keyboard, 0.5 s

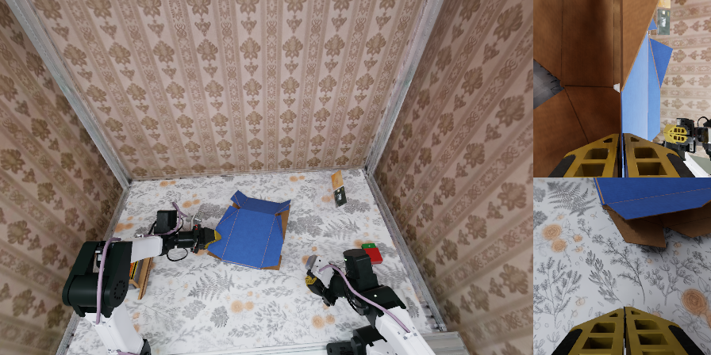R 123 778 283, -69 62 37, 48 0 88, 0. L -184 800 441, 91 34 23, 36 -93 -5, 3. Camera 896, -1 74 67, 100 1 0

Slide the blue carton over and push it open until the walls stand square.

L> a6 f1 s69 e3 x3
